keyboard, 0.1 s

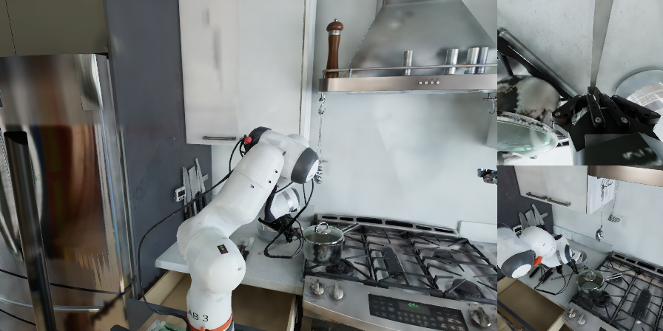R 196 642 1183, 27 95 18, -58 1 82, 13. Camera 713, 0 23 97, 100 0 0

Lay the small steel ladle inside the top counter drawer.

> a13 r2 s7 q4 x12
